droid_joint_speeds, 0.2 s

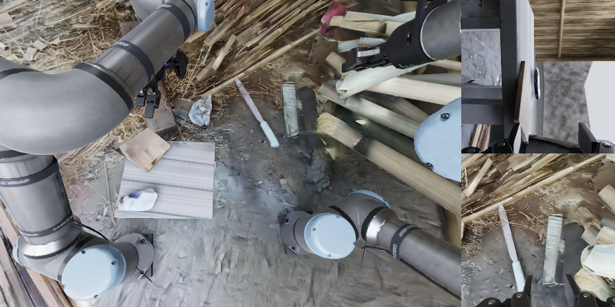R joints -72 -54 -111 -77 82 15, 381 -360 435, 49 2 -87, 2 -100 -2, 36. L joints 62 -53 62 -14 -110 88, 374 157 329, -99 13 -7, -7 1 100, 60. Camera 75 -1 765, 33 -11 -94, -13 -99 7

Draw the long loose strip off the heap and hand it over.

[0.00, 0.00, 0.00, 0.00, 0.00, 0.00, 0.59, 0.00, 0.01, -0.03, 0.03, 0.00, 0.00, 0.31]
